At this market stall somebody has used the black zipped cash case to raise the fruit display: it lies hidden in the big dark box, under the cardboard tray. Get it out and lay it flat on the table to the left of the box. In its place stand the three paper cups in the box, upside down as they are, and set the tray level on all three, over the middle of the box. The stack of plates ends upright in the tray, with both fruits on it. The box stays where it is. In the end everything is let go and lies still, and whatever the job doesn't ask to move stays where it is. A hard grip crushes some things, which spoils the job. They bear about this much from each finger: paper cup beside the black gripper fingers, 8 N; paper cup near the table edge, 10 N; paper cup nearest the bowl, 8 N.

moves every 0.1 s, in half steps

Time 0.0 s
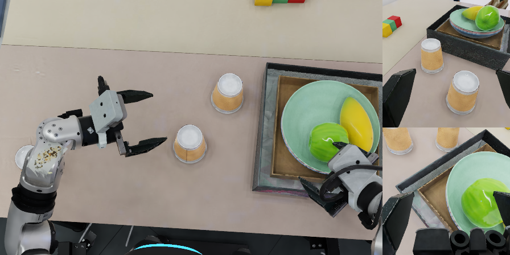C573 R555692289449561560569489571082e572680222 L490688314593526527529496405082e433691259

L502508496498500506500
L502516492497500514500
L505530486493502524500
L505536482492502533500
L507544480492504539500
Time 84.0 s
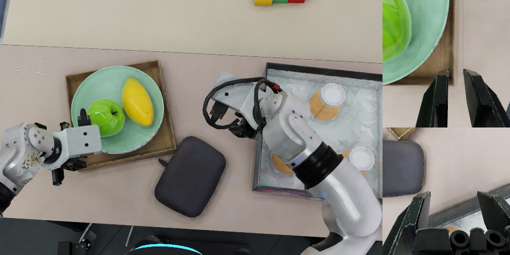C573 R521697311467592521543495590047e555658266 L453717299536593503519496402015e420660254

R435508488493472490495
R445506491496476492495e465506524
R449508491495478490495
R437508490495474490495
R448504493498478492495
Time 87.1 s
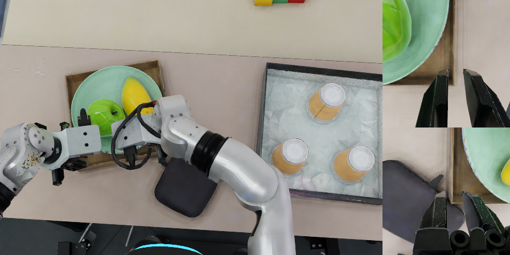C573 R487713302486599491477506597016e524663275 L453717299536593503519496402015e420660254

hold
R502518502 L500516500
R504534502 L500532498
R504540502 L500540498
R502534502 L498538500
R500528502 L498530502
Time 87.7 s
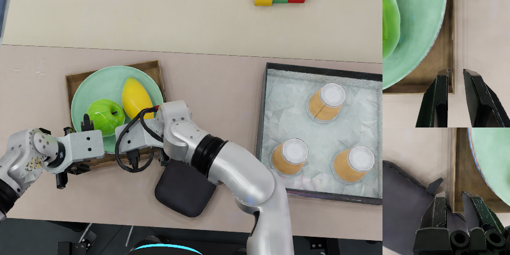C573 R487720302486598490477506597016e524667275 L453723298537593502518495402015e420662255

R500522502 L498524502
R500518502 L498520502
R500516502 L498518500
R500516500 L498518500
R500516500 L498518500
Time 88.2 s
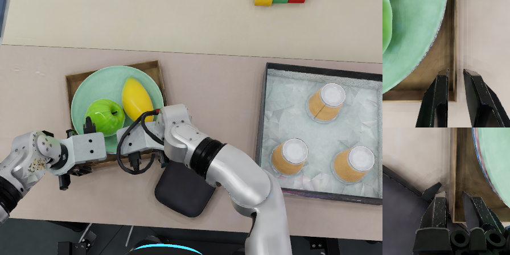C573 R487725302486599491477506597016e523670275 L453727299537593503519495402015e420664255

R500516500 L498520500
R500510500 L496514500
R500504500502498500484 L496508500500502502485
R500500500502498500484 L498504500500502502485
L498504498
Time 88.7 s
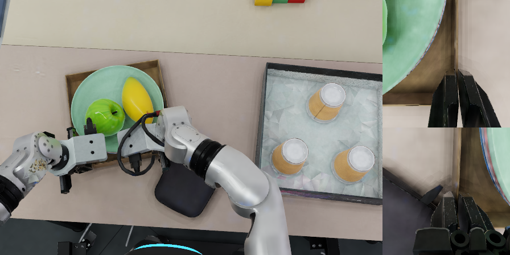C573 R487726302486598490477506597004e523671275 L453729299537593503518496402003e420665256

L498504498
L498504498
L498504498
hold
hold
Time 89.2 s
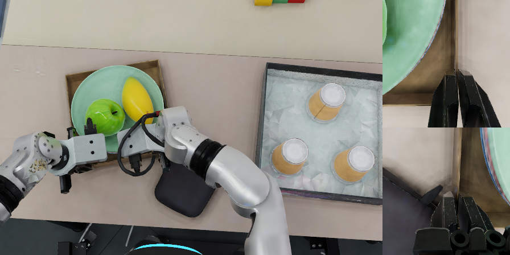C573 R487726302486599491477506597004e523670275 L453729299537593503518496402003e420665256

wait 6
R498482504 L496484500
R494464506 L492466502
R494436504 L492440502
R498420502 L494422500
R508412498 L506414498
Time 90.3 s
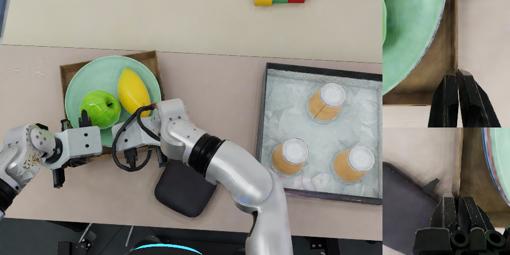C573 R486716303486599493476504597004e524665275 L452719300536593504517497401003e420661255

R518414493496504500497 L514416493
R541424486496506500497 L537426490498500498498
R559432481496506500497 L555436487498502498498
R573454478496508500497 L569456486496504498498
R577470477496508500497 L573472486496504498498
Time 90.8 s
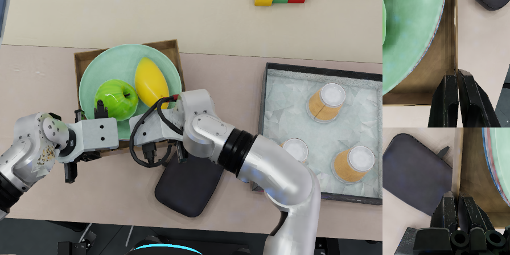C573 R498703301486599493480505598004e536656274 L463705299536593502513498401003e423657258

R561482480496506500497 L557484489
R559484483498506502497 L557486489498502496498
R567484484498508502497 L564484490500502494498
R557486485498506502497 L556486493500502494498
R557486485498506502497 L556486493500502492498
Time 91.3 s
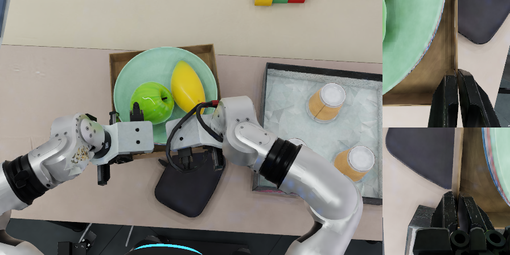C573 R512701297487599492484505599004e549654269 L478703297538592500508497400003e429658266

R567488484498508502497 L564486492499502490498
R559488486498506502497 L558486495501502490498
R559492486498506502497 L558488495499502488498
R567494488500508502497 L566488494499502486498
R559494488500506502497e536486462 L558490495499502488498
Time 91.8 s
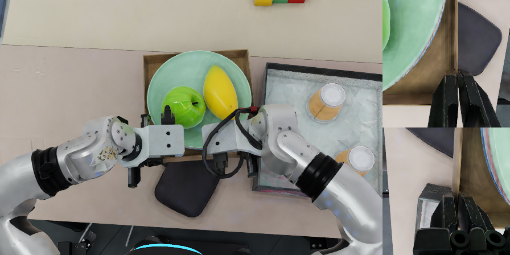C573 R527700294486599493489506599004e559653262 L493703296545589499504497400003e436661272

R559492488500506500497e530486462 L558490497499502488498
R567496486498506502497 L566490496499504488498
R559496486498506502497 L558490495499504490498
R559496488500506502497 L560488496499504490498
R570494490500506500497 L568488498501504490498
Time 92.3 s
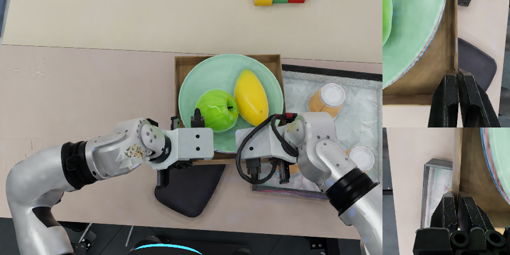C573 R540700291485599493494506600004e565651253 L506703294550587497500496400003e445664277

R562494490 L560488496499504490498
R562492490500506502497 L560486498502504492498
R570492490502506502497 L568486498502504492498
R564492490500506502497 L560486498502504494498
R562494492502506500497 L560488500500504496498
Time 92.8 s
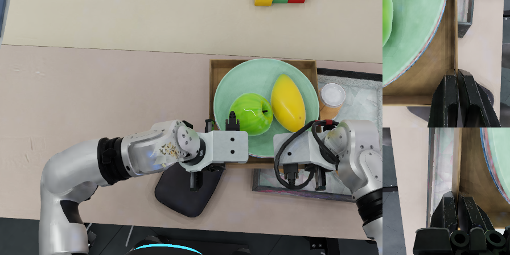C573 R554700289484599494498506600004e569652246 L520703293553585495496496400003e457665279

R570494490502508500497 L570488500502506498498
R563494488500508500497 L562490498500506498498
R562494490 L560488500502506496498
R570494490500506502497 L570488498502508496498
R563494488500506502497 L560488500502506496498
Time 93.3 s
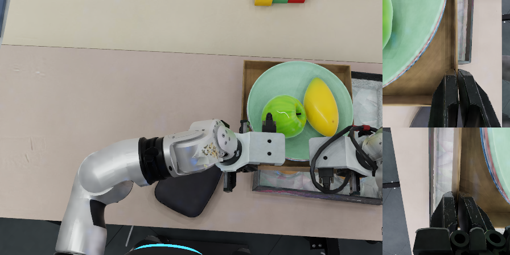C573 R569700287485599494502506600004e570652244 L535703292553585493492496400003e471663278

R561492488500508502497 L560488500500506498498
R559494488500508502497 L558488499500506498498
R557494489500508502497 L556490501
R546498493502506504497 L544494503502504498498
R538502494502506504497 L536498502
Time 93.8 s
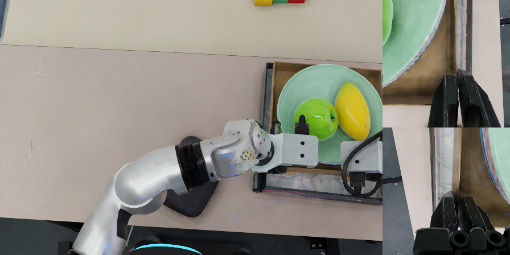C573 R581700285486599494506507600004e570654245 L547703291552585491489496401003e483660274

R530502494502506504497 L530498502500504498498
R520498495502504504497 L518494503
R510504497 L508498504
R502510500 L502504502
R502512498 L502508502
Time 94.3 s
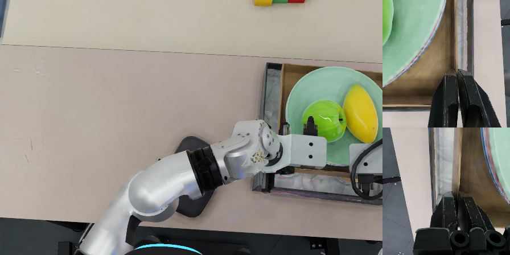C573 R584702284485599495507506600004e570656246 L550705291553584490487496401003e487661271

R502512498 L502508502
R502512498 L500508502
R500512498e498496504 L500508502
R500506498e498494504
R502504496
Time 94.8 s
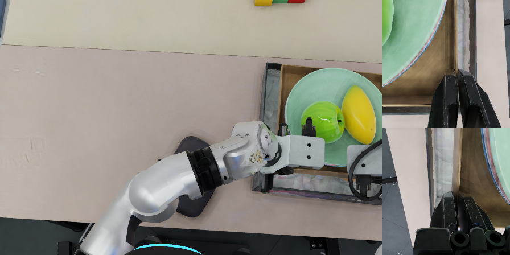C573 R584705284485599496507505600004e570656247 L550707291553584489487496401003e487662271

R502504494
R502500496
R502500496
R502498496
hold
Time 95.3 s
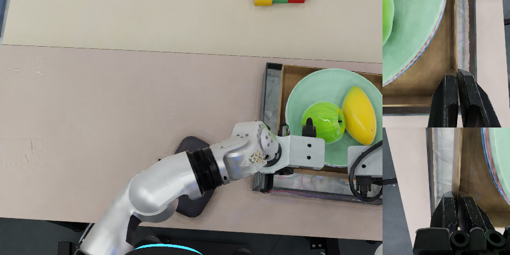C573 R584705284484599496507505600004e570656247 L550707291553584489487496401003e487662272

hold
hold
hold
hold
hold
R500500500500502500515 L498500500500500500516
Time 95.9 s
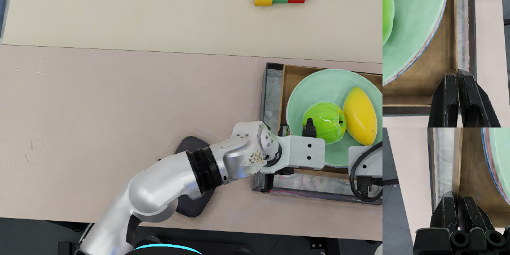C573 R584705284484599496508506600006e570656247 L550707291553584489486496401005e487662272

R500500500500502500515 L498500500500500500516
R500500500500500500511 L500500498500500500510
R496502500 L504500496
R496502500 L504500496
R496502500
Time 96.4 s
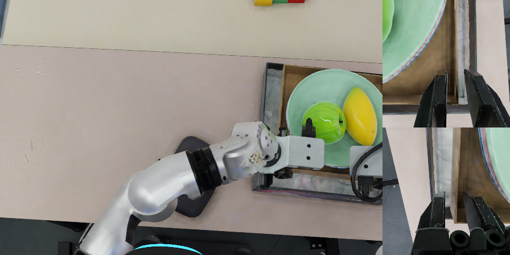C573 R584705284484599497508505600018e570656247 L550707291553584490486496401017e487662272

hold
R500494500 L502490500
R500484500 L502482500
R502470500 L500460500
R502458498 L500444498
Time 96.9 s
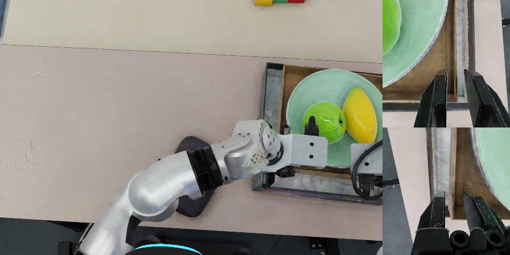C573 R583701285483599497507504600018e570654246 L551702291553584490486498401017e486660272

R504452494498502496500 L481434491
R506448492498502492500 L463436486
R503462488495500486500 L448452473
R503480484491500483500 L452470463
R505494482489500483500 L456480467
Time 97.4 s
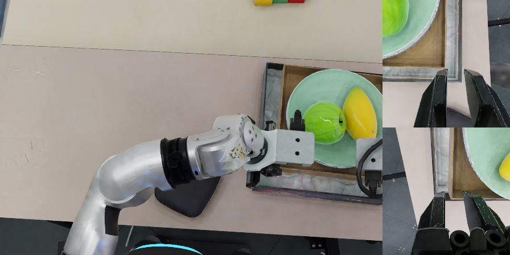C573 R584691284490599498508503600018e570650243 L541692289553584491488496401017e477654276

R503496488493500484500 L466484472
R504498492495500490500 L479488481
R502498494496500492500 L483490485
R502498496496498492500 L483490489
R502498496498498492500 L483488491
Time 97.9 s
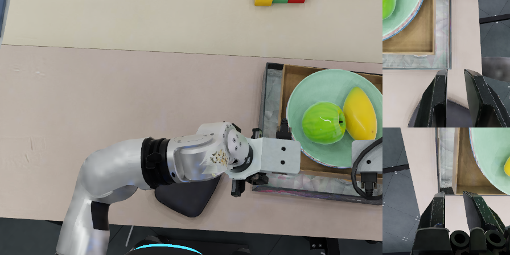C573 R584690282496600496509505600018e570649241 L536690285552585490487496401017e472655278

R502500496498500492500 L485490491
R502500496498500494500 L487490491
R502498498498498494500 L485490491
R502498498498498494500 L487490491e478484501
R502498498500498494500 L492492494e482482499
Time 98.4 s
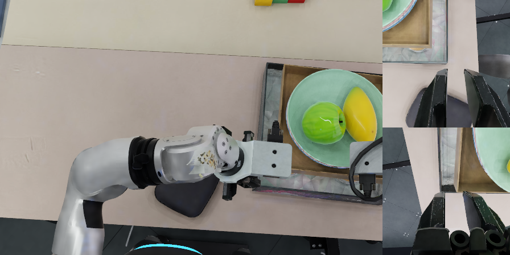C573 R584690282500600495509505599018e570648240 L532688284553585490487497401017e469654278

Re498490498 L498496494
Re496490500 L502500496
R502508496
R500512492494500500500
R498504500 L500496500
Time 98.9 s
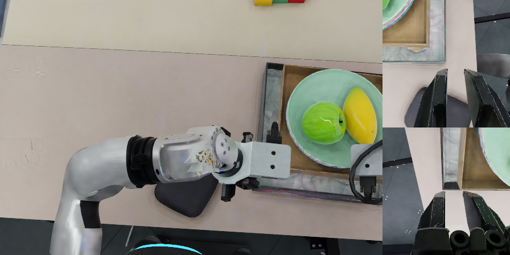C573 R585690281501600494510506599018e570647240 L532689283552584489487496401017e468653278

R496498504
R498498502
hold
hold
hold
